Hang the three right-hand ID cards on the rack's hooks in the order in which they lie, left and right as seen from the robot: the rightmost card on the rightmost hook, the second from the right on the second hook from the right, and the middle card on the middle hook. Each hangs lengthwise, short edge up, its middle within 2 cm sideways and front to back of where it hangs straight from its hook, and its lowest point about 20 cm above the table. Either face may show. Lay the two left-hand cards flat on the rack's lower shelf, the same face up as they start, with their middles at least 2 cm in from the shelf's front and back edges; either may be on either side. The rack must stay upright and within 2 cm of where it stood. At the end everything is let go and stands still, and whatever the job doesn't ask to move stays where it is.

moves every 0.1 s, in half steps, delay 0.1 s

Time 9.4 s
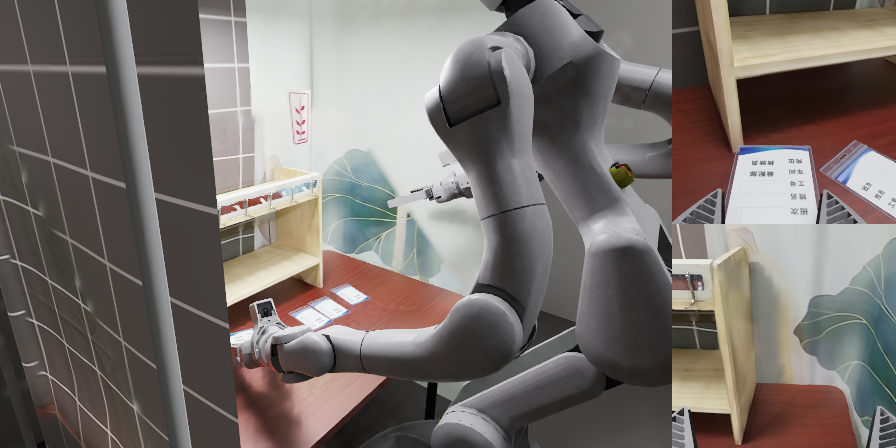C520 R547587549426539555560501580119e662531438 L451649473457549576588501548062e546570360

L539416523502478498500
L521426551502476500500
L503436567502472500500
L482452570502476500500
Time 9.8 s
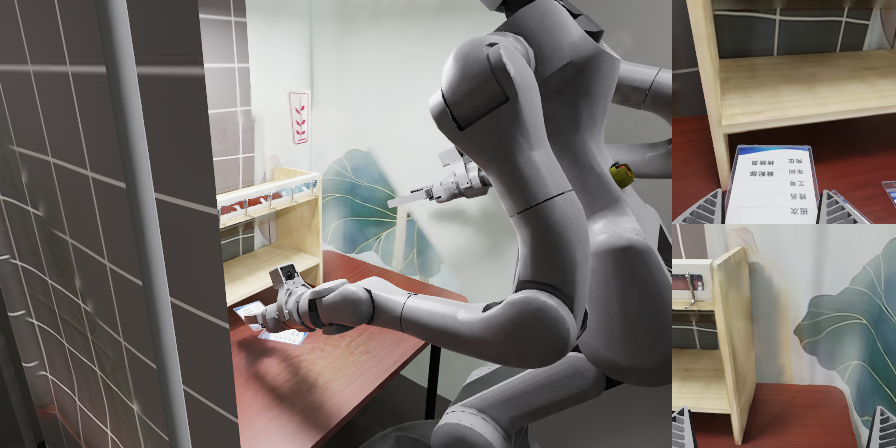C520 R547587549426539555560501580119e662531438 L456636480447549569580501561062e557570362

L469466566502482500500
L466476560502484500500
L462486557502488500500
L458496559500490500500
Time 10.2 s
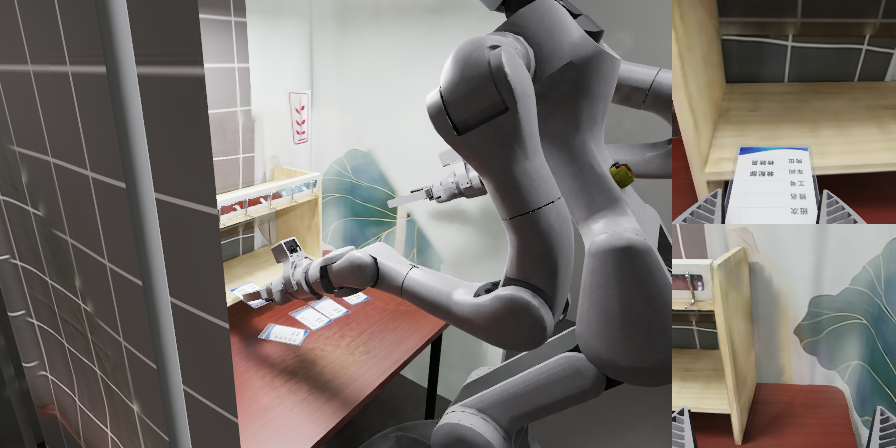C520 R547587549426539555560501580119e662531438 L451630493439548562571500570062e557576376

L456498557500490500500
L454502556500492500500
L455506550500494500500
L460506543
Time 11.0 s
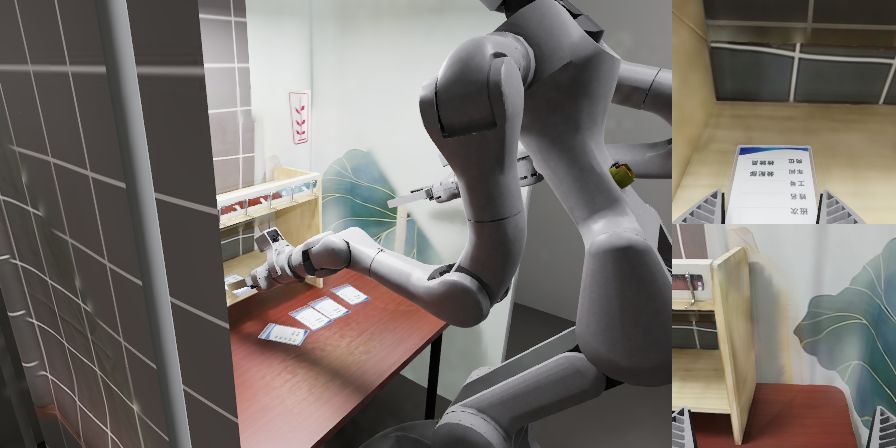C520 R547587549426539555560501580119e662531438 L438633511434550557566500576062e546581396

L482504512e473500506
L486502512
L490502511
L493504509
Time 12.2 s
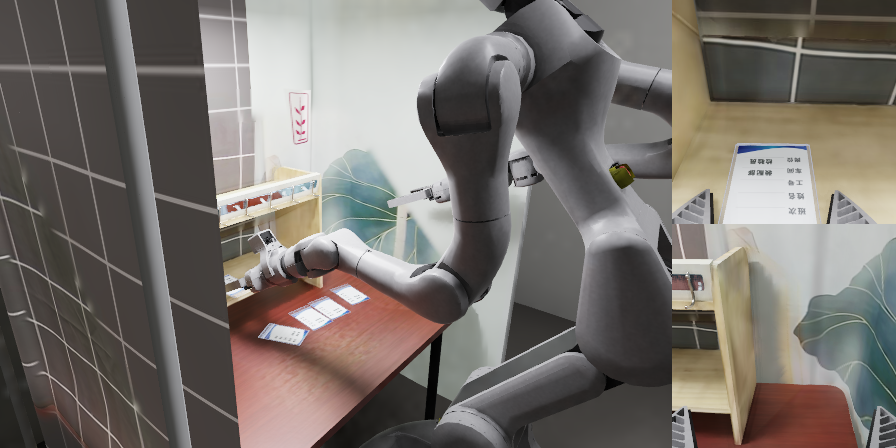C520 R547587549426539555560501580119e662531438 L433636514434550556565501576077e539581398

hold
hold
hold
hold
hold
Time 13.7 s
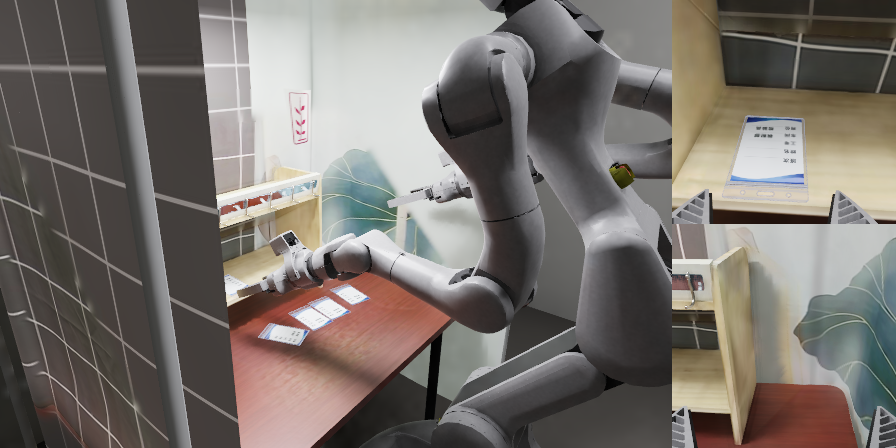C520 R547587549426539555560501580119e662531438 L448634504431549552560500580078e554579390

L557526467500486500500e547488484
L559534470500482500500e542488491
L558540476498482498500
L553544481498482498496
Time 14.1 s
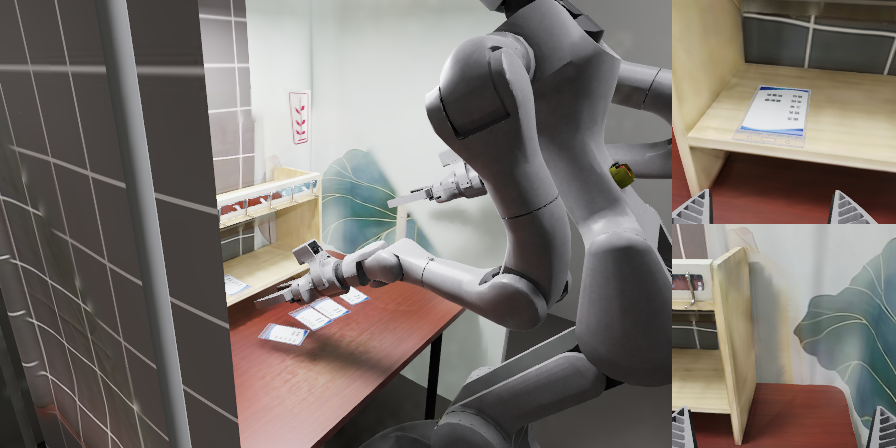C520 R547587549426539555560501580119e662531438 L459639499425549544551500586078e564577388

L549546484498480500500
L544546488500482500500e500502516
L527528494500490500500e484506502
L511526495498494502500
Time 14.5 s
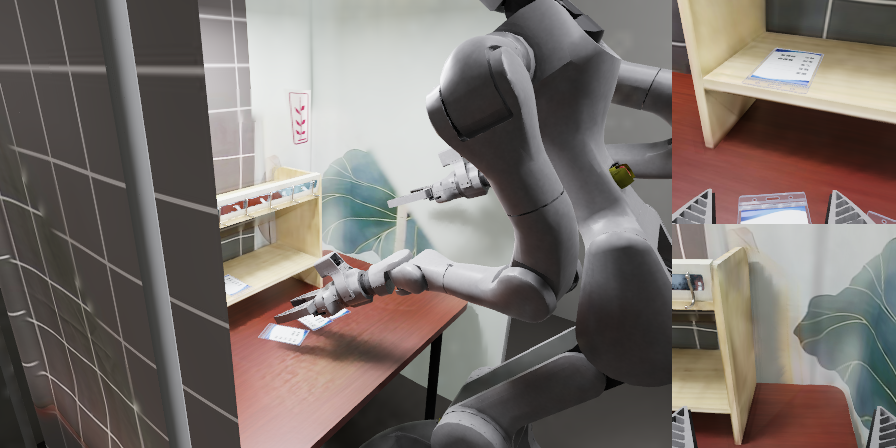C520 R547587549426539555560501580119e662531438 L469647496420550534539500592074e568576392

L508526501500492500500
L509526505500492500500
L507520505e472508510
L507516505500496500500e469508504
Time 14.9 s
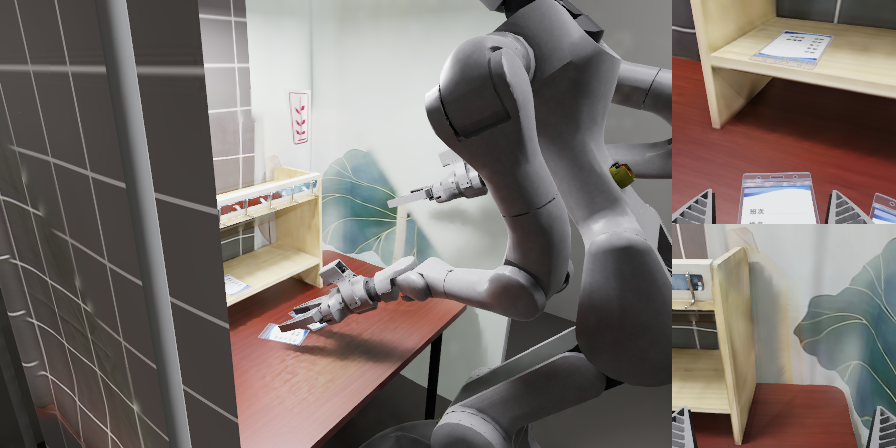C520 R547587549426539555560501580119e662531438 L471653496419550530535500594074e565577395

L498512498
L500508502500498500500
L502508500500496500500
L504508501
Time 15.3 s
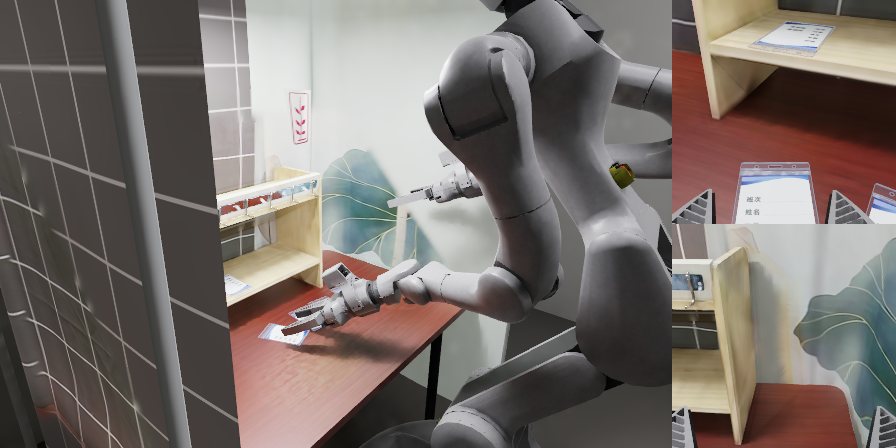C520 R547587549426539555560501580119e662531438 L472655496418550528532501595074e561578396

L504508503e487504506
L504508503500498500500e485504506
L498504500
hold
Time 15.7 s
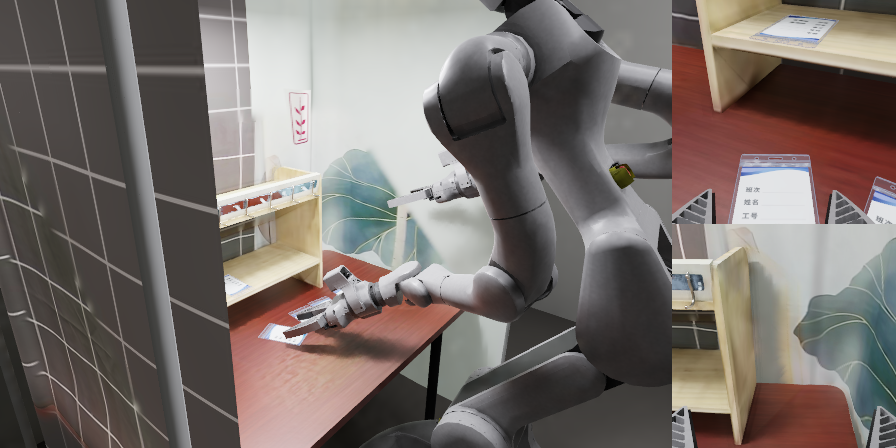C520 R547587549426539555560501580119e662531438 L473657496418550526531500595074e560579397

hold
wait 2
L496508501
L492514503
L489514505
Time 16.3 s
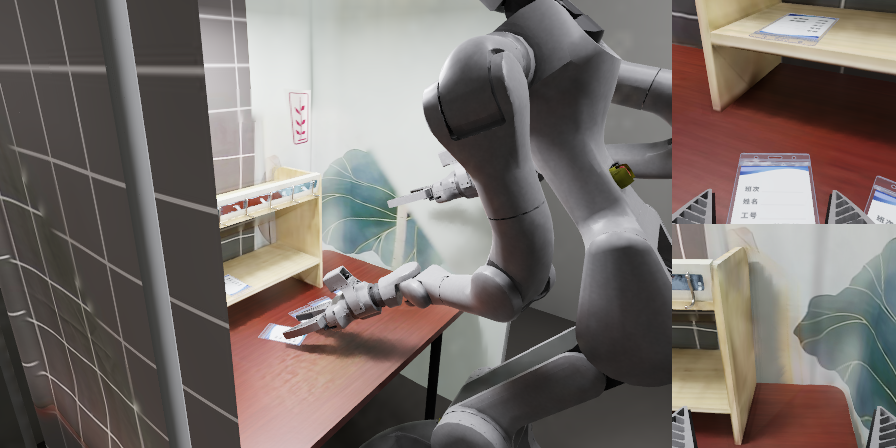C520 R547587549426539555560501580119e662531438 L472658496418550526531501595074e559579398

L493508505
L495508503
L497510504
L497510504
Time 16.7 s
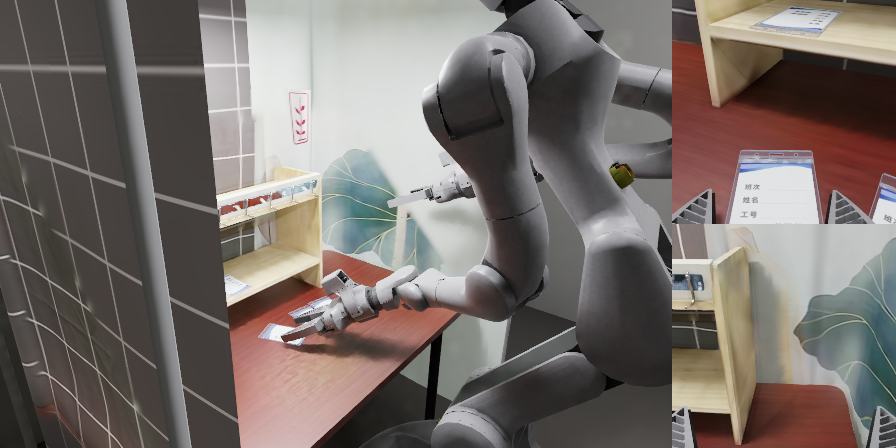C520 R547587549426539555560501580119e662531438 L471660497418550526531501595074e557579399

L497506504
L497506504
L500508502
L500506502
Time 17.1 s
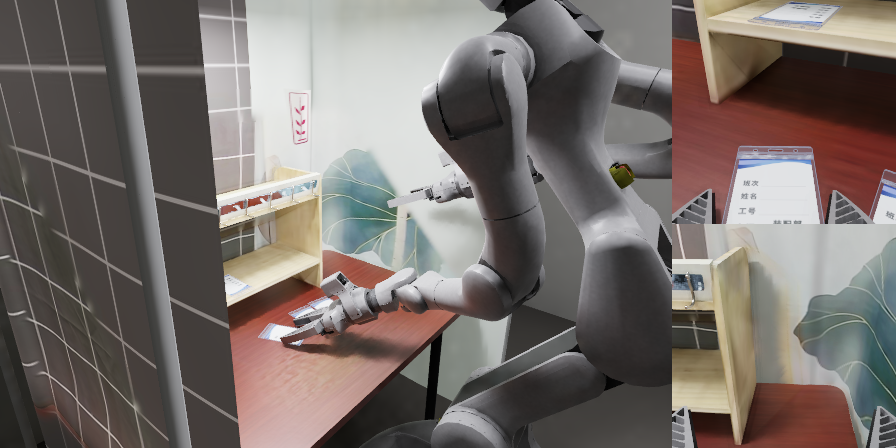C520 R547587549426539555560501580119e662531438 L471662497417550526531501595074e556579400

L500504502e488502500
Le488502498
hold
hold
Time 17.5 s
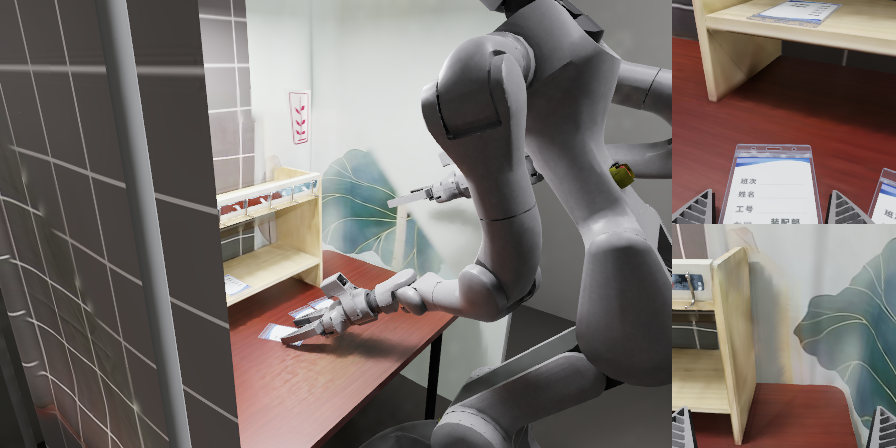C520 R547587549426539555560501580119e662531438 L471662497418550526531500595074e555580400

hold
hold
L500500500
L500496500
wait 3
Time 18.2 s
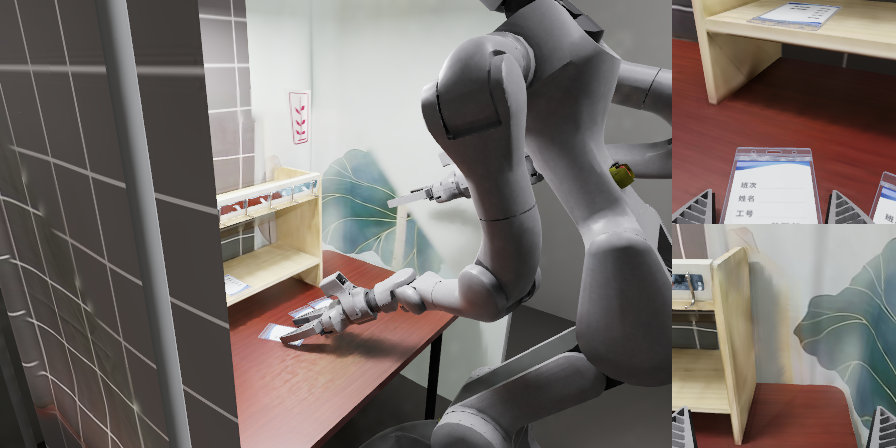C520 R547587549426539555560501580119e662531438 L470662497417550526531500595074e555580400

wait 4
L500500500500500500495
L500500500500500500495
L500500500500500500495
L500500500500500500495
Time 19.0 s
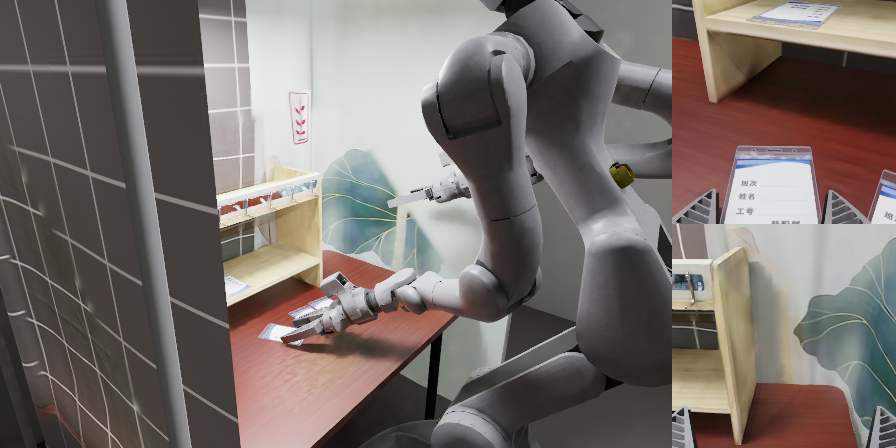C520 R547587549426539555560501580119e662531438 L471662497418550526531500595068e555580400

L500500500500500500495
L500500500500500500495
L500500500500500500495
L500500500500500500495
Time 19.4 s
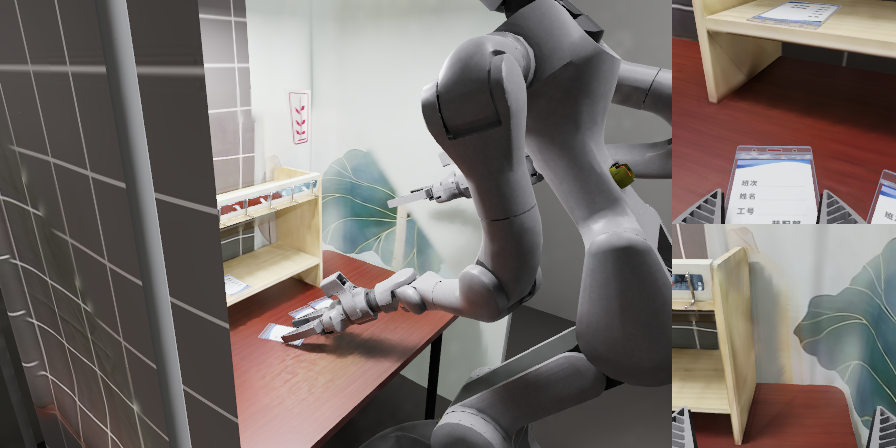C520 R547587549426539555560501580119e662531438 L471662497418550526531500595062e555580400

L500500500500500500495
L500500500500500500495
L500500500500500500509
hold
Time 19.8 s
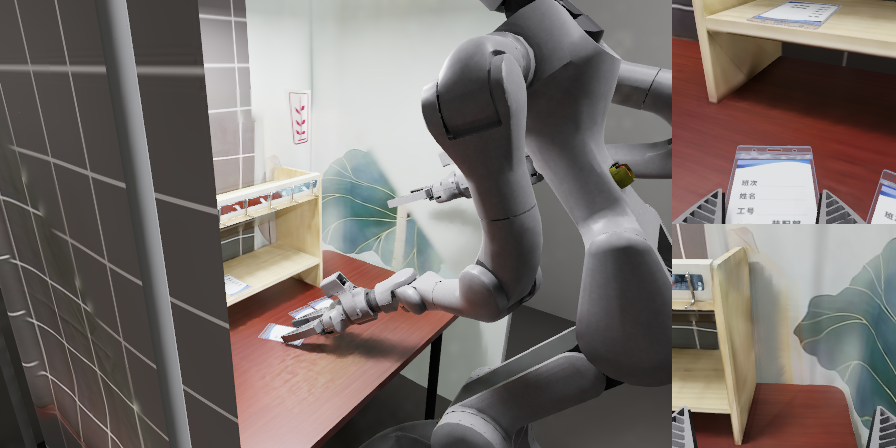C520 R547587549426539555560501580119e662531438 L471662497418550526531500595061e555580400

hold
hold
L507480495
L515458490502502500500
L521426491502508502500
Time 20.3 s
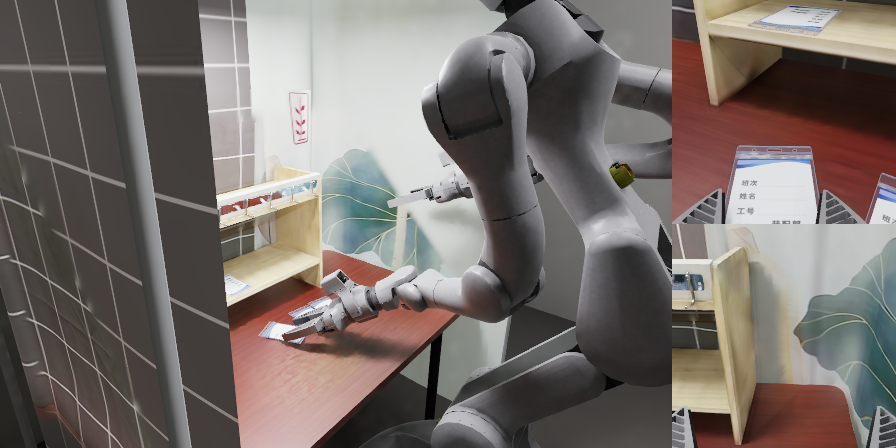C520 R547587549426539555560501580119e662531438 L472659497418550527531500595061e557579398

L523404495499514504500
L511400520500522502500
L497404540500528502500e507492461
L479428550500526502500e488500486
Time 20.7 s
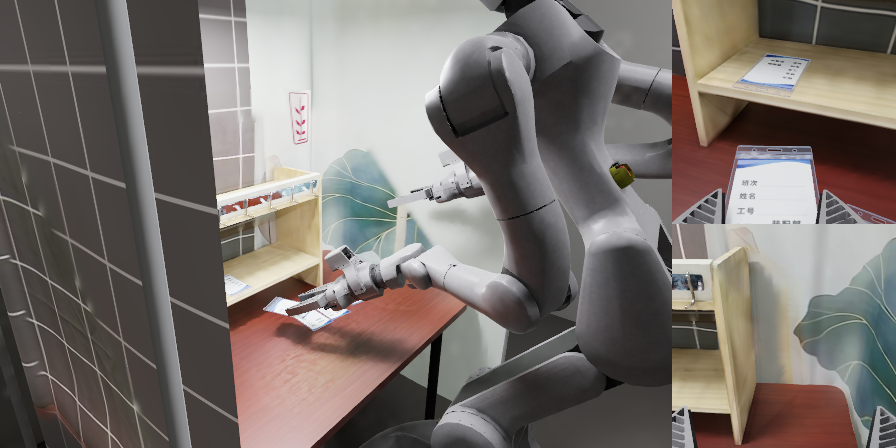C520 R547587549426539555560501580119e662531438 L475640500421549537542499591061e561578388

L469454550500522502500
L462462557500520502500
L475474537500512502500
L469484538502508502500
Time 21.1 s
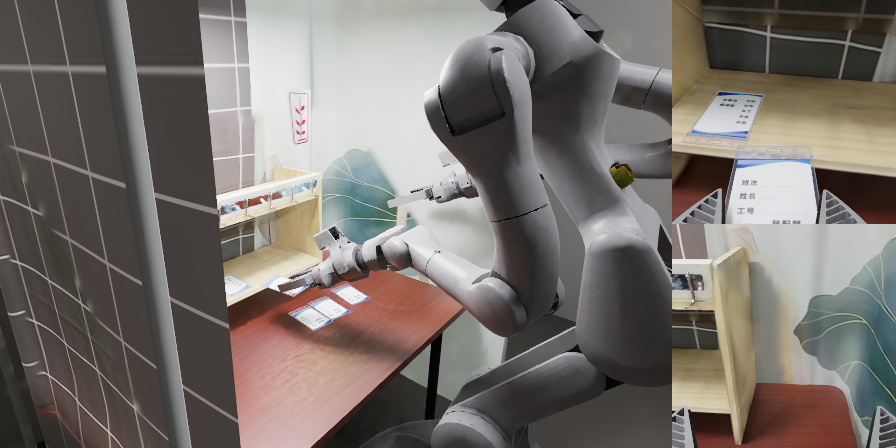C520 R547587549426539555560501580119e662531438 L470632509427549548555500584061e556579388

L459492551502512500500
L450492560500514500500
L469492538500508500500
L467500538500504500500
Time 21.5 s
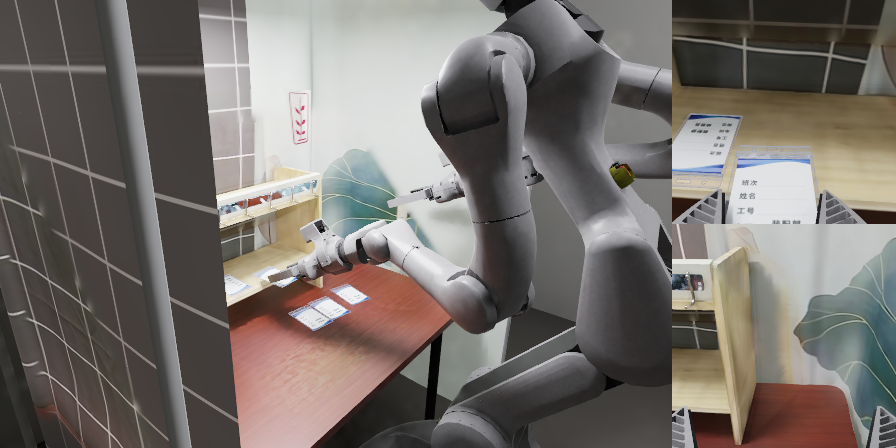C520 R547587549426539555560501580119e662531438 L463630518431549553561500579061e548580392

L460510545500506500500
L455506546500506500500
L464502540
L471506532500504498500
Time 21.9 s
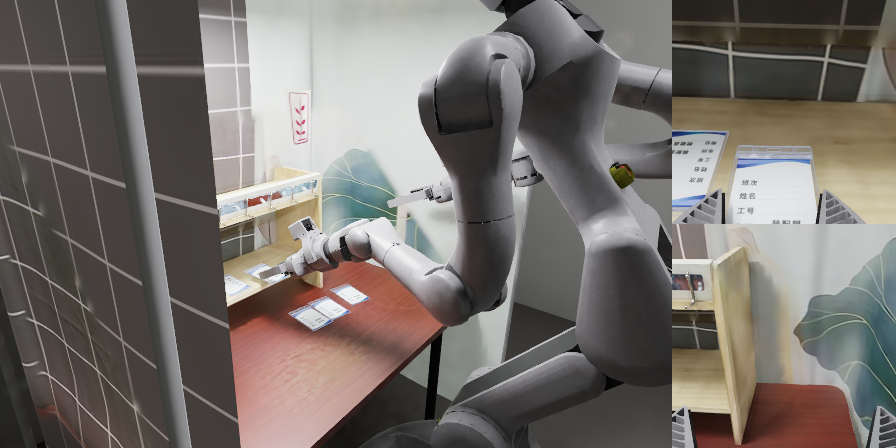C520 R547587549426539555560501580119e662531438 L456632525433549555564501577061e540581398

L476508525
L479506519
L485504518
L486502516
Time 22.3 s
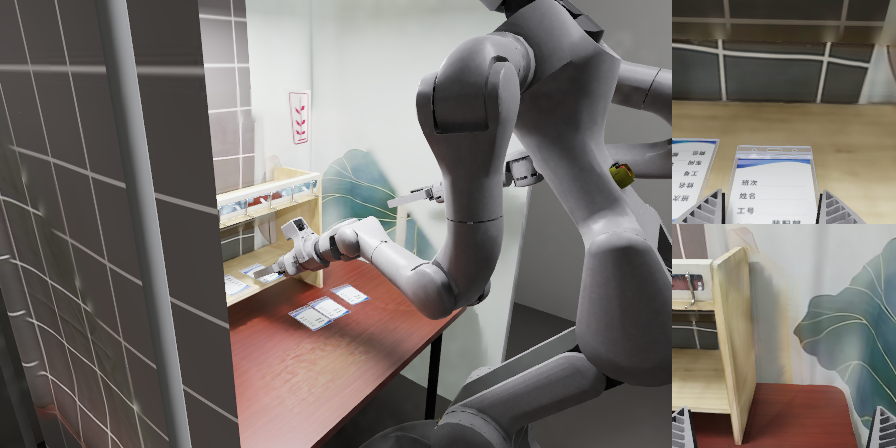C520 R547587549426539555560501580119e662531438 L452634529434550556565501576061e536580402

L488502513
L490502511
L492504511
L492504511
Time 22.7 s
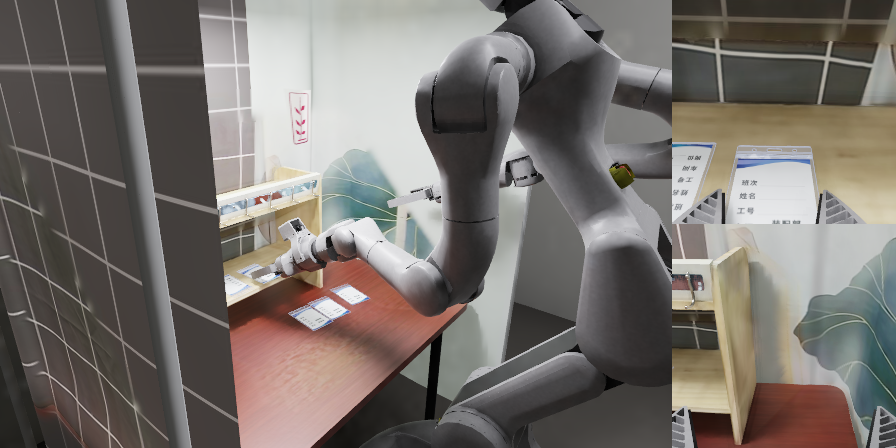C520 R547587549426539555560501580119e662531438 L450635531434550556565501576061e534580404

L493500507
L495500507
L497502508
L497500506500500500518
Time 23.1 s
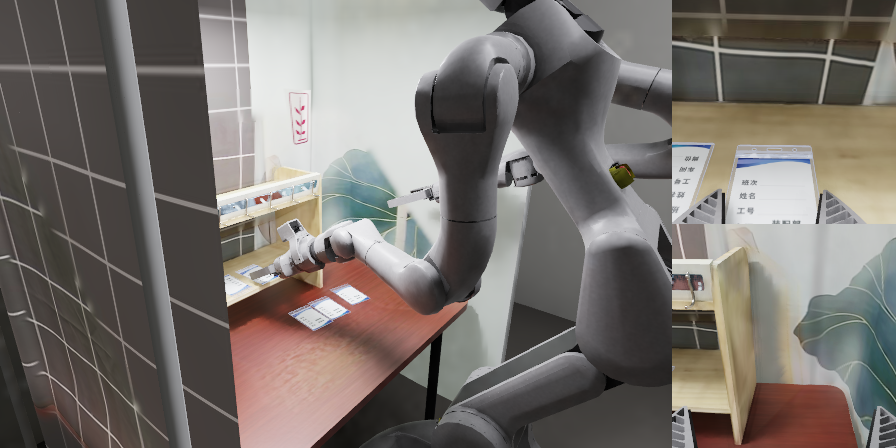C520 R547587549426539555560501580119e662531438 L449636532434550556565501576061e533580405

L497498504500502500518
L499498504500502500511
L499498504
L497496504
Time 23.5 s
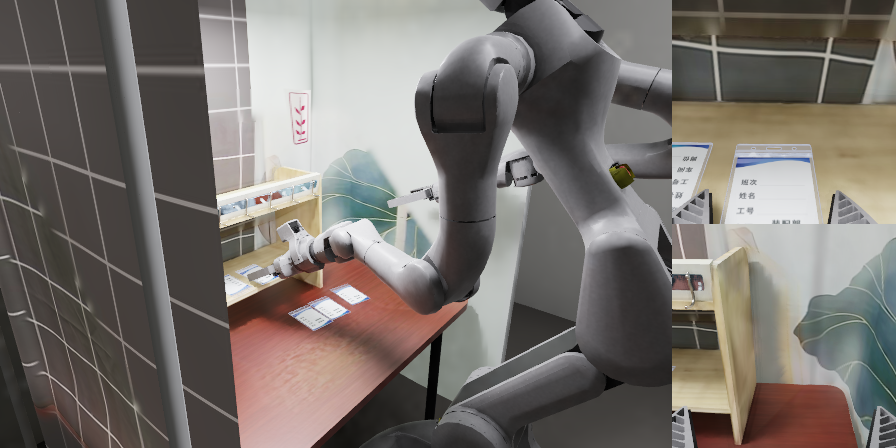C520 R547587549426539555560501580119e662531438 L449636532434550556565501576078e533580405

hold
hold
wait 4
L516494484
L535486468
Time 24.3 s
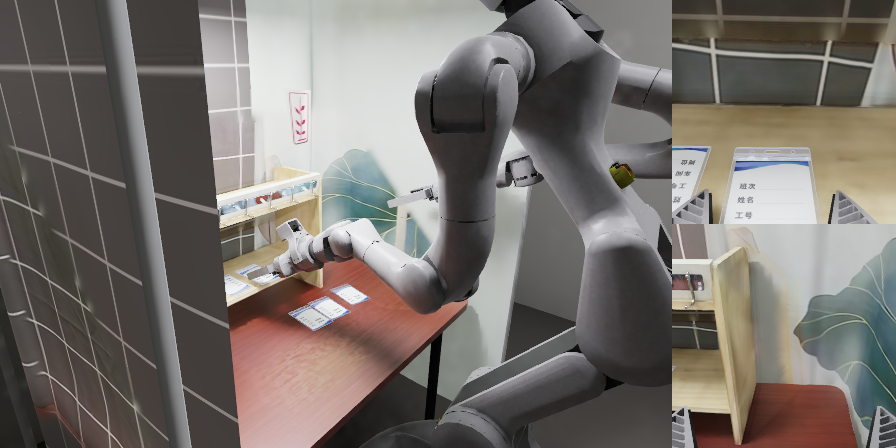C520 R547587549426539555560501580119e662531438 L449635532434550556565501576078e534580404

L547484454500498500500
L548482444
L547480440
L532490458
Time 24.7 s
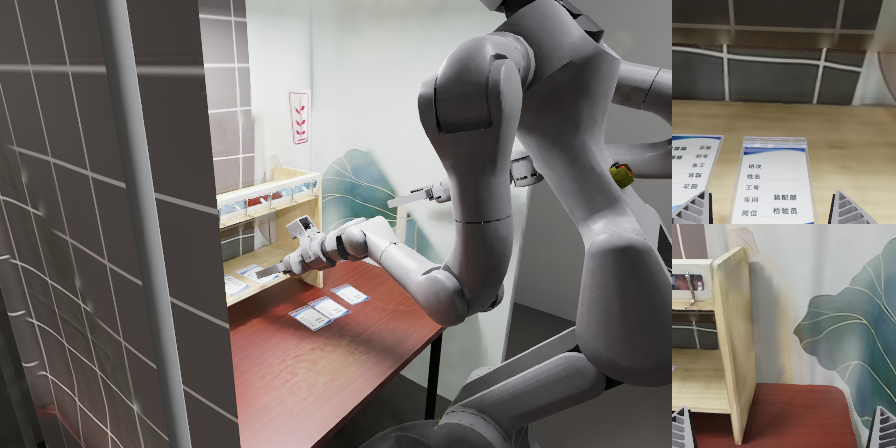C520 R547587549426539555560501580119e662531438 L457630524434550557565499576078e541580396

Re509500507 L528488455498496500500
Re511500510 L530478443
L535476436498496502500
L524488455
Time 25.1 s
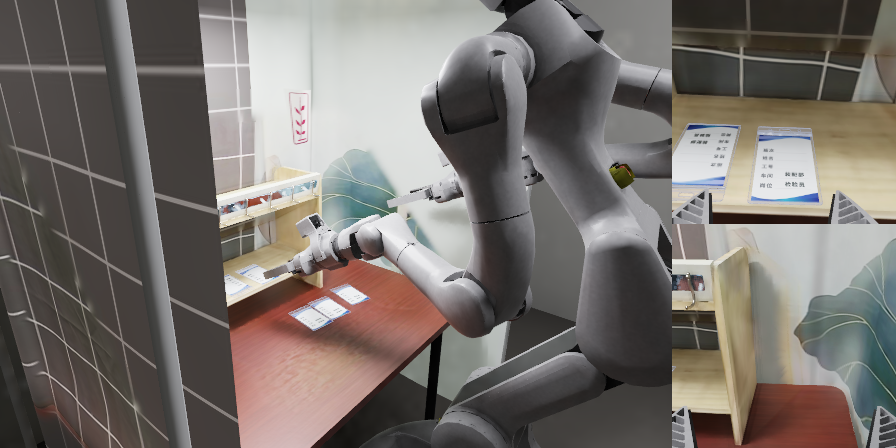C520 R546587549426539555560501580119e663532439 L463626515433550556564499577078e547580388

R492512503 L522486455
R481524504500504500500 L520474440500496502500
R473528504 L522472430
R481518506 L517484452
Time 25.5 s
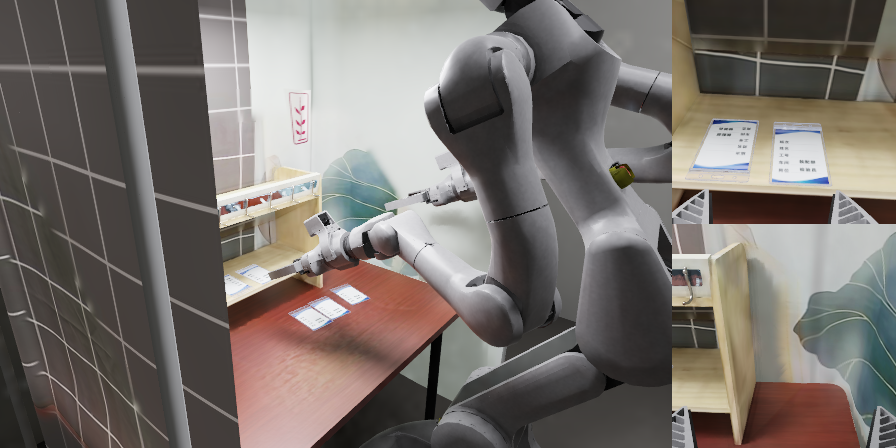C520 R544591549427540556562501579119e661535439 L468621504432549555562499578078e554577378

R473530506500504498489 L513482451497496504500
R461550505499508496489 L510472439497496504500
R453558508498508498495 L511468431499496504500
R467538508 L511480451e531476462
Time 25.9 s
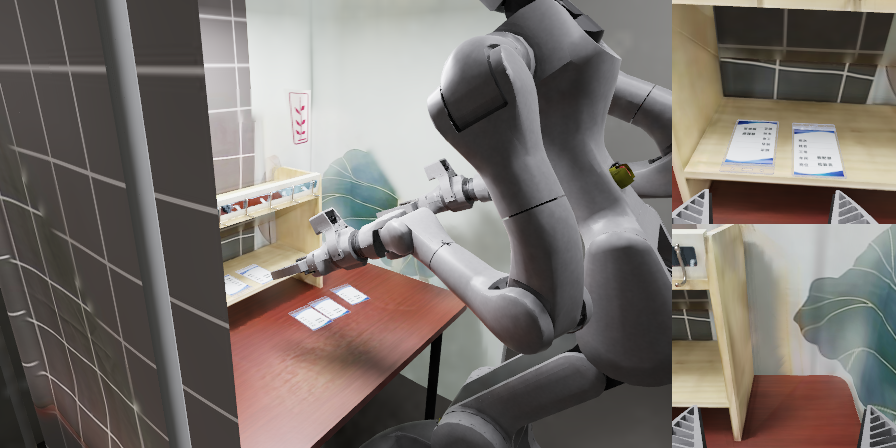C520 R538598550430541558564501577107e657542441 L470616495430548553561500579078e558574371

R469538508500506498491 L508480453e531474464
R463552505501510496491 L506470442502496502500
R457560506498510498500 L507468432
R469540506 L506478452
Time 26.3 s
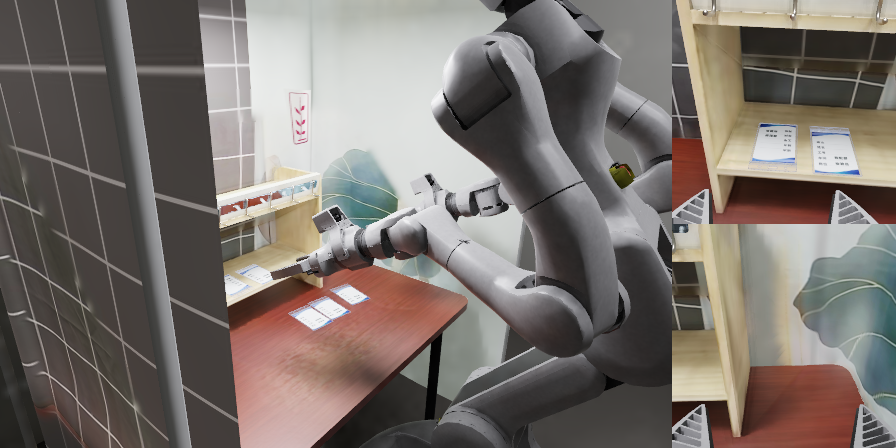C520 R532608550434543562568501573097e650550442 L471611485429547552559500580078e564568362

R471538506500506498492 L506476456500498502500
R465550505500508498492 L503468446501498504500
R459558505500508498500e463540521 L504464438
R471536506e479530523 L508478459502500502500
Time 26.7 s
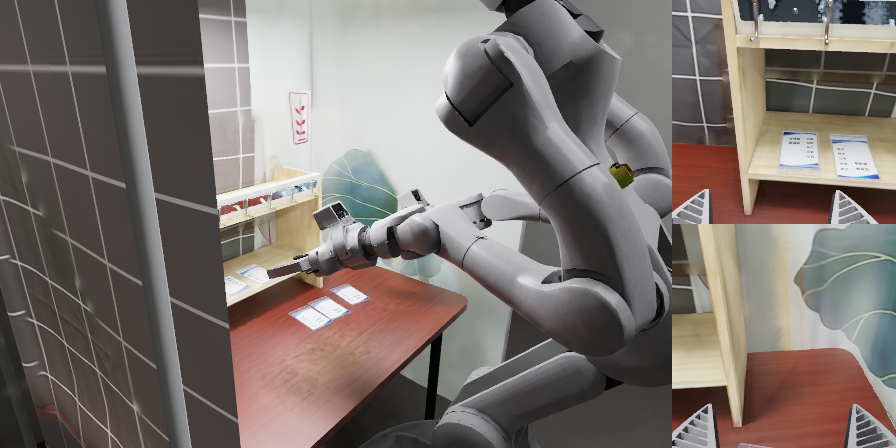C520 R526619551438545564572501569089e642556443 L471604474427545551558501581078e568561353

R469538504500504500492 L503476460
R467552502498508500492 L497470445502498502500
R464560501498508500500 L498464439501498504500
R471538504e478526525 L504478458
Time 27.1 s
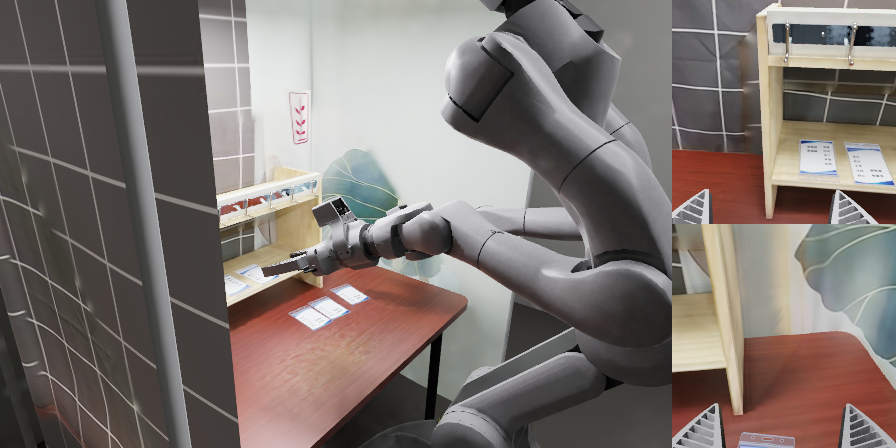C520 R521630551441547566575501566081e636561446 L470598464425542551557502582078e571551344

R475540505500504498494e482528530 L501476460502500502500
R473554504498506498494 L495466449
R469560502498506500500 L495466445502500502500
R473540502 L499476462
